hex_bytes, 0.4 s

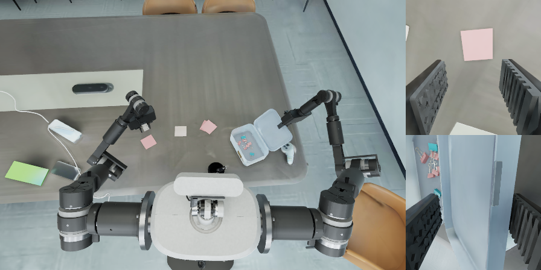R 466 1160 661, -36 93 -2, 86 34 39, 48. L -291 1154 633, 0 100 0, -87 0 -50, 40. Camera 1345, 2 89 46, 100 -2 0

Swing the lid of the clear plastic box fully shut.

80F6377696227317D3799800800800800800800811
